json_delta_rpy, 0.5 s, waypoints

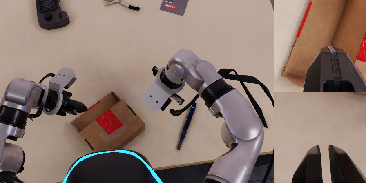R 316 -116 77, -6 25 -97, 70 70 14, 10. L 315 91 63, 1 -61 -79, -47 -70 53, 0. Camera 31 -32 791, 40 -3 -92, -11 -99 -1

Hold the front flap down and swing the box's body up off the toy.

{"right": {"position": {"x": 12.3, "y": 127.1, "z": 23.9}, "rotation": {"roll": 1.3, "pitch": 11.1, "yaw": -24.9}, "grip": 0.00}, "left": {"position": {"x": 0.0, "y": -0.3, "z": 0.0}}}
